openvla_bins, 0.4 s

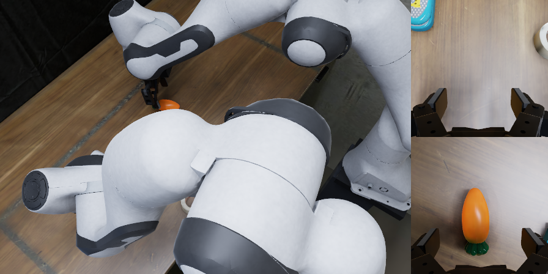R -141 -132 1140, 20 56 80, -20 83 -53, 85. L -212 142 936, 26 15 95, 82 49 -30, 66. Camera 986, 0 -52 -86

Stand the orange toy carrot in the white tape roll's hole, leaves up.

130 138 140 127 131 124 231 128 150 108 143 136 123 229
